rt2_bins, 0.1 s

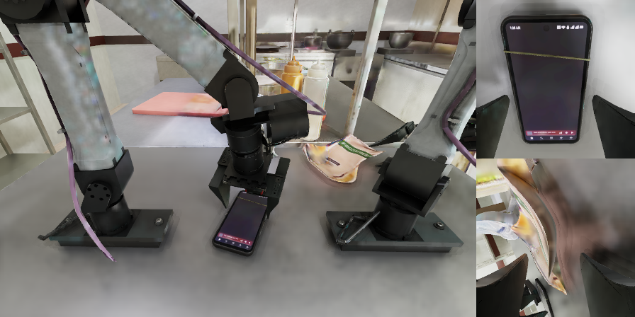R 257 -359 22, 64 58 -50, -34 -38 -86, 55. L 48 2 17, 29 -11 -95, -32 -95 1, 87. Camera -318 4 339, 86 4 -50, 3 -100 -2

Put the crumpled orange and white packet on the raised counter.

0 130 130 128 128 128 128 95 128 128 126 128 128 128 0
